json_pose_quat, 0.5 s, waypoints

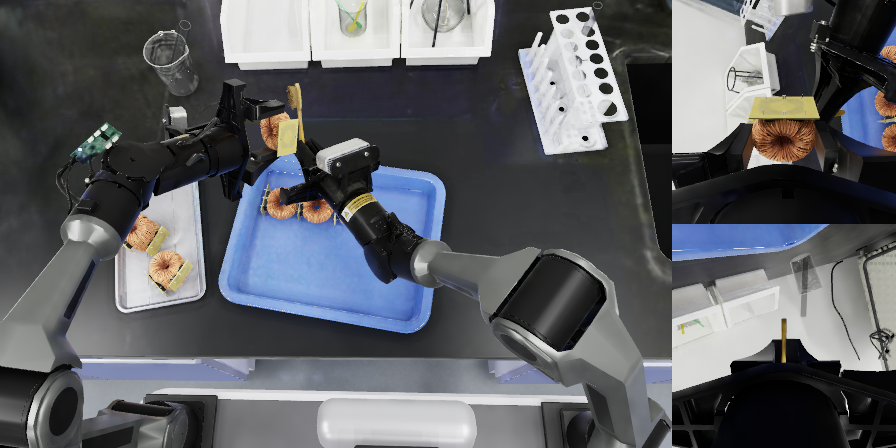R 400 104 146, 80 58 -14, -51 79 34, 4. L 387 142 223, 60 -59 -54, -58 15 -80, 53. Camera 2 4 856, 36 7 -93, 2 -100 -7
{"right": {"position": [0.400, 0.104, 0.146], "rotation": [0.578, -0.103, 0.749, 0.307], "gripper": 0.004}, "left": {"position": [0.387, 0.142, 0.223], "rotation": [0.116, -0.458, 0.750, -0.463], "gripper": 0.053}}

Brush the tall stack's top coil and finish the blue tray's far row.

{"right": {"position": [0.419, 0.076, 0.206], "rotation": [0.649, -0.262, 0.685, 0.200], "gripper": 0.000}, "left": {"position": [0.388, 0.143, 0.223], "rotation": [-0.148, -0.780, 0.404, -0.454], "gripper": 0.012}}
